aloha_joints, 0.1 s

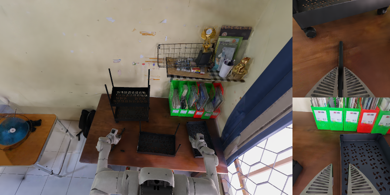R joints -92 -21 15 -116 13 -51 16, 497 -367 92, 70 8 -71, 11 -99 0, 39. L joints 83 13 -11 -104 20 50 -45, 482 321 21, 54 -19 -82, -33 -94 0, 10. Camera -103 43 1389, 62 3 -78, 7 -100 2
[1.442, 0.229, -0.198, -1.810, 0.353, 0.865, -0.783, 0.08, -1.612, -0.370, 0.269, -2.023, 0.235, -0.892, 0.286, 0.33]

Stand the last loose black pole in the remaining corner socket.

[1.463, 0.240, -0.199, -1.854, 0.357, 0.876, -0.798, 0.00, -1.612, -0.370, 0.269, -2.023, 0.235, -0.892, 0.286, 0.33]
